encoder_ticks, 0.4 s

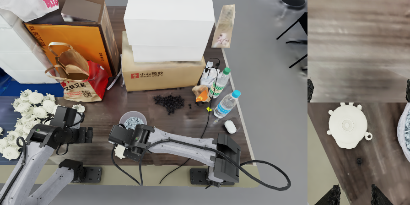R joints 75 101 84 -60 0 4, 100 51 119, 6 20 -98, 94 -34 -2, 34. L joints -10 49 44 -70 -3 -12, 156 293 118, 26 1 -97, 4 -100 0, 93. Camera -44 -37 858, 45 0 -89, 1 -100 0
2897,3198,3000,1367,2049,2093,34,1940,2606,2550,1247,2015,1912,93

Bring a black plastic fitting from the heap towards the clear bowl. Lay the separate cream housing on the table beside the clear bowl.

2899,3174,2998,1363,2062,2093,34,1940,2606,2550,1247,2015,1912,94
